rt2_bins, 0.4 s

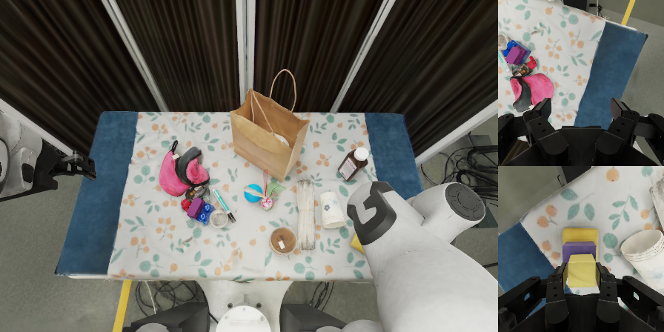R 319 -396 107, 0 0 -100, 52 86 0, 38. L 398 379 310, 0 0 -100, -27 96 0, 80. Camera 195 -40 882, 39 2 -92, 1 -100 -2

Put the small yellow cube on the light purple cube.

0 128 128 128 129 129 128 90 128 128 128 128 128 128 15
